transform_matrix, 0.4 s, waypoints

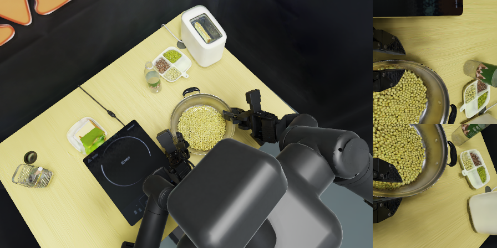R 247 -326 71, 66 -1 -75, -25 -94 -21, 28. L 317 -74 73, 58 -32 -75, -26 -94 21, 28. Camera 122 33 984, 22 -19 -96, -66 -75 0
right matrix: 0.703 -0.253 0.664 0.247 -0.330 -0.944 -0.011 -0.326 0.630 -0.211 -0.747 0.071; gripper: 0.028
left matrix: 0.772 -0.257 0.581 0.317 -0.071 -0.944 -0.323 -0.074 0.631 0.208 -0.747 0.073; gripper: 0.028

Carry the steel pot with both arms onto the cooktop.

right matrix: 0.703 -0.256 0.663 0.247 -0.330 -0.944 -0.014 -0.327 0.630 -0.209 -0.748 0.071; gripper: 0.000
left matrix: 0.771 -0.256 0.583 0.317 -0.069 -0.944 -0.323 -0.074 0.633 0.208 -0.746 0.073; gripper: 0.000
